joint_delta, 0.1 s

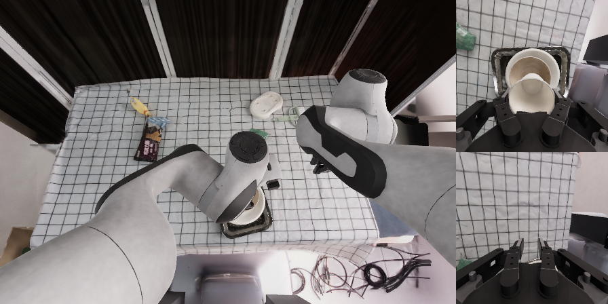R joints 2 7 -5 -125 -1 120 39, 491 -282 183, -21 0 -98, -98 -5 21, 28. L joints -17 3 -19 -136 1 141 -5, 410 -49 163, 2 -2 -100, -98 -22 -2, 68. Camera 226 -11 854, 41 1 -91, 2 -100 0

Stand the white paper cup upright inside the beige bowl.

R500500500500500500500501 L498508499520506473494501
